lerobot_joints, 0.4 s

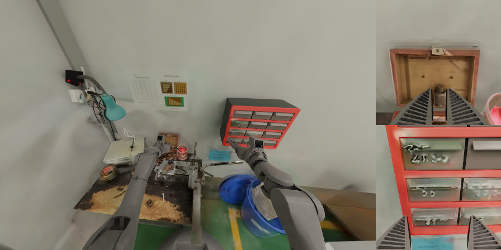R joints -77 3 6 -148 1 -50 -2, 551 -298 311, 94 -12 -32, -13 -99 0, 99. L joints 44 0 1 -96 3 44 -6, 718 193 139, 84 -8 -53, -10 -100 0, 23. Base. Camera 58 27 757, 84 0 -54, 0 -100 1
{"right_j1.pos": -77.1, "right_j2.pos": 2.7, "right_j3.pos": 6.0, "right_j4.pos": -148.2, "right_j5.pos": 1.1, "right_j6.pos": -49.8, "right_j7.pos": -1.5, "right_grip.pos": 83, "left_j1.pos": 44.2, "left_j2.pos": -0.3, "left_j3.pos": 1.2, "left_j4.pos": -95.9, "left_j5.pos": 3.2, "left_j6.pos": 43.6, "left_j7.pos": -6.0, "left_grip.pos": 19, "forward.pos": 0.0, "left.pos": 0.0, "turn_left.pos": 0.0}

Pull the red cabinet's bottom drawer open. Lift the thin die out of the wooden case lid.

{"right_j1.pos": -77.1, "right_j2.pos": 2.9, "right_j3.pos": 4.4, "right_j4.pos": -147.5, "right_j5.pos": 0.4, "right_j6.pos": -50.0, "right_j7.pos": -2.5, "right_grip.pos": 83, "left_j1.pos": 41.5, "left_j2.pos": -0.5, "left_j3.pos": 1.3, "left_j4.pos": -91.1, "left_j5.pos": 3.2, "left_j6.pos": 41.3, "left_j7.pos": -5.7, "left_grip.pos": 20, "forward.pos": -0.3, "left.pos": 0.1, "turn_left.pos": 0.0}
